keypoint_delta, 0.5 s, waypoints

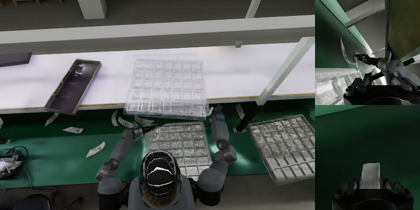R 505 1417 891, 27 73 63, 92 -1 -39, 42. L 28 1282 698, 94 0 35, 14 -91 -38, 31. Camera 1429, -2 83 56, 100 2 0

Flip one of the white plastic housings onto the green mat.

R498501500514501493483501506 L500500500499504502501496498
